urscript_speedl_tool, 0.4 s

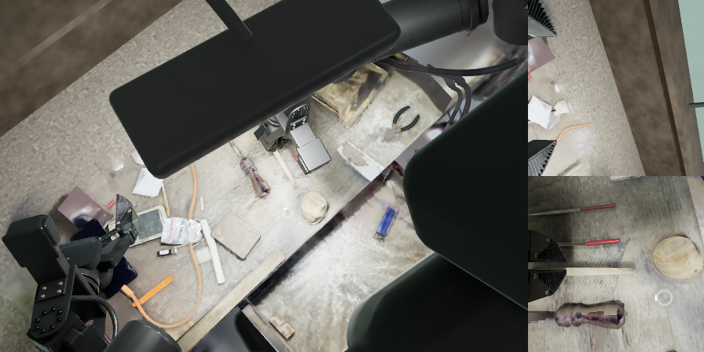R 19 853 302, -2 100 -1, -88 -2 -48, 9. L -275 659 140, -23 57 79, 96 1 28, 108. Camera 906, 0 96 27, 100 0 0

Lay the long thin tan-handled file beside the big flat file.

speedl(in_tool([-0.031, 0.014, 0.043, 0.01, 0.00, -0.09]), a=5) # right
rq_move(255) # right
speedl(in_tool([0.000, 0.000, 0.000, 0.00, 0.00, 0.00]), a=5) # left
rq_move(0) # left
